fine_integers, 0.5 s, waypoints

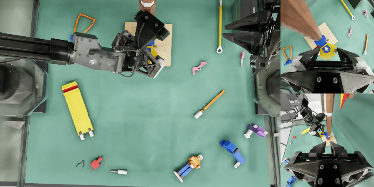R 89 -189 280, 28 86 -42, 95 -31 0, 15. L 91 5 132, 43 -35 -83, -63 -77 0, 67. Camera -154 8 795, 17 3 -98, 1 -100 -3
8939,-18938,28047,-17986,-13077,-11441,1539,9141,451,13201,26697,-9559,8026,6739

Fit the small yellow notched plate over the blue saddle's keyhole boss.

8928,-18953,28032,-17987,-13074,-11444,1507,9112,449,13097,26708,-9590,8026,7440
